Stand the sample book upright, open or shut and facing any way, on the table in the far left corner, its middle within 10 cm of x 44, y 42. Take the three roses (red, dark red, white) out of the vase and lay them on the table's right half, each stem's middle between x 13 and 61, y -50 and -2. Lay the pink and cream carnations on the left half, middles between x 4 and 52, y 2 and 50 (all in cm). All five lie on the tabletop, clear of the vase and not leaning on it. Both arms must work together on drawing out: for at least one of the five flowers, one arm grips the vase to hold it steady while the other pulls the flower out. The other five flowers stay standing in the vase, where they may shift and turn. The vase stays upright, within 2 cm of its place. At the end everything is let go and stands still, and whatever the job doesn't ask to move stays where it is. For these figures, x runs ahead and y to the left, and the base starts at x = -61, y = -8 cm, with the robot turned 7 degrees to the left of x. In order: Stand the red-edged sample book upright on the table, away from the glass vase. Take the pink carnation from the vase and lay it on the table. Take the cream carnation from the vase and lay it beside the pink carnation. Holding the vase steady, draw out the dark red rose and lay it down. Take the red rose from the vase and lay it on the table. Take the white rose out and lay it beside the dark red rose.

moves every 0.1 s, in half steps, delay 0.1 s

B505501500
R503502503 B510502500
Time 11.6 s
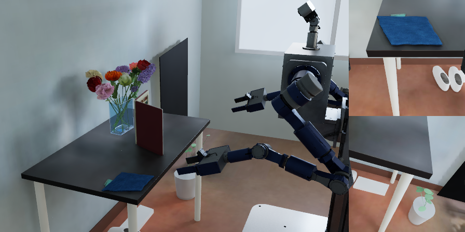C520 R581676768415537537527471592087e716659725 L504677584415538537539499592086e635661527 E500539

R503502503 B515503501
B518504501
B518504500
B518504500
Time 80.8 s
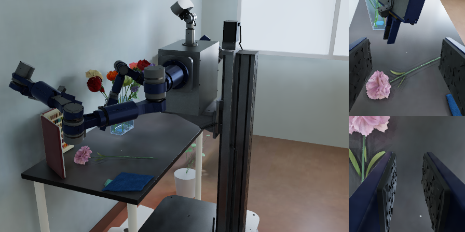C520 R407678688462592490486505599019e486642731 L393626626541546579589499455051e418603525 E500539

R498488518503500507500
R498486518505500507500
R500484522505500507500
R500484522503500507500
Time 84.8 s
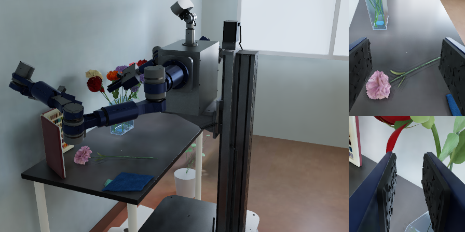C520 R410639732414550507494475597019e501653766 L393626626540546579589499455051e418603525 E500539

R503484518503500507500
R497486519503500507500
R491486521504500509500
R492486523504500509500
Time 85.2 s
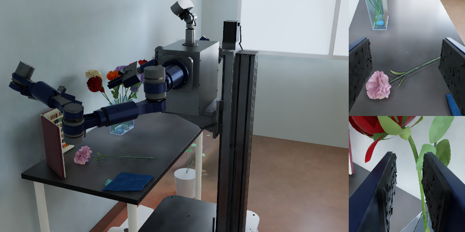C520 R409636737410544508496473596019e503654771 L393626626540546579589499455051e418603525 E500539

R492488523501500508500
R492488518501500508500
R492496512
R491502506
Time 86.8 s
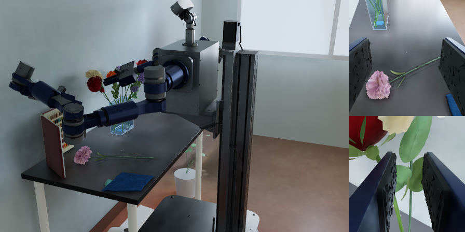C520 R403634741408538510498471596019e506653775 L393626626540546579589499455051e418603525 E500539

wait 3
R490504502
R483508505
R479510506
R478510504
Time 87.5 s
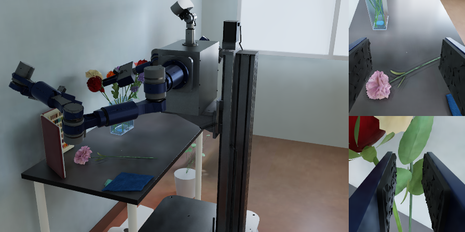C520 R400636742408538509498471596019e506653775 L393626626540546579589499455051e418603525 E500539

R480508504
R482508503
R487506501499500503500
R489504500
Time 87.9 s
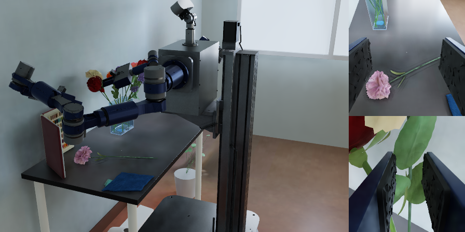C520 R395637743408537509498471596019e506653775 L393626626540546579589499455051e418603525 E500539

R488506503
R486506503
R487504501
R489504500
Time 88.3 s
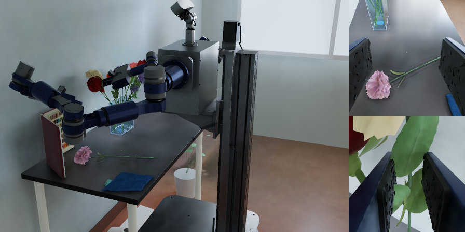C520 R393639743408537509498472596019e506653775 L393626626540546579589499455051e418603525 E500539

R490504502
R492504501
R492504501
R492502501
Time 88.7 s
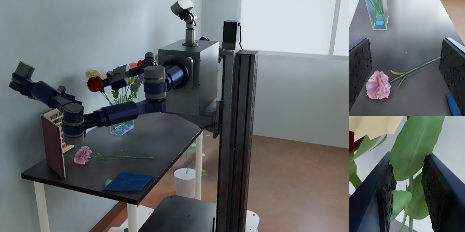C520 R391640744408537509498472596019e505653775 L393626626540546579589499455051e418603525 E500539

R496502500
R496502500
R494502500
R492502501
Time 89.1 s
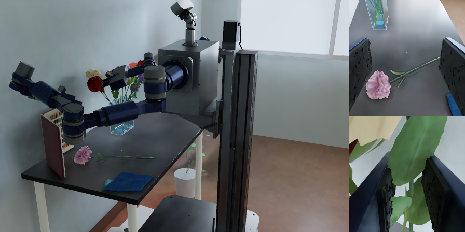C520 R390640744408537509498472596019e505653774 L393626626540546579589499455051e418603525 E500539

R492504501
R494504500
R494504500
R493502503
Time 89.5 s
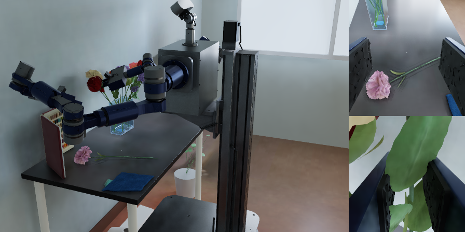C520 R388641744408537509498472596019e504653774 L393626626540546579589499455051e418603525 E500539

R492502501
R496502500500500500486
R500500500500500500486
hold
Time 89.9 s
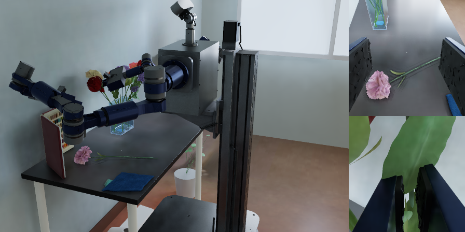C520 R387641744408537510498471596003e504653774 L393626626540546579589499455051e418603525 E500539

hold
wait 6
R500490504
R498478507497500503500
R496474506495502504500
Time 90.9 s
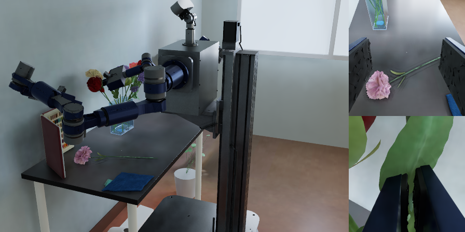C520 R387639745407537509499473596003e503652774 L393626626540546579589499455051e418603525 E500539

R493474505
R493474503499500503500
R493474503
R491476499499500503500
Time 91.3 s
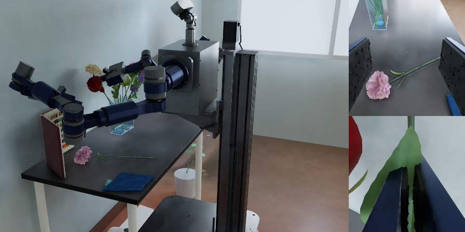C520 R386633746407535509500474597003e501650774 L393626626540546579589499455051e418603525 E500539

R488476496
R488476496
R488474496
R490482497
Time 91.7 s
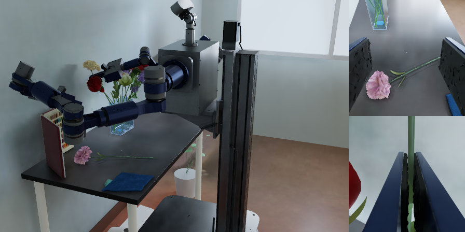C520 R383628745407534509500475597003e497648773 L393626626540546579589499455051e418603525 E500539

R491482495
R489478494
R487476494
R487476494
